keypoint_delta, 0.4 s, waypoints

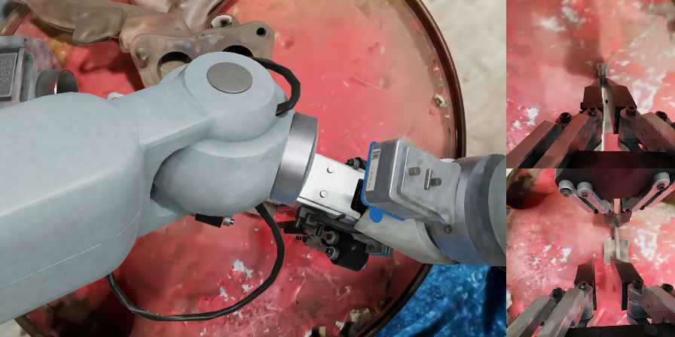R -66 631 147, -67 73 17, 25 0 97, 17. L -132 672 190, -17 97 16, 29 -10 95, 7. Camera 701, -14 94 29, 99 15 0

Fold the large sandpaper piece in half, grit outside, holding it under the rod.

R505488497500499505497499496 L500500500498500493502499506
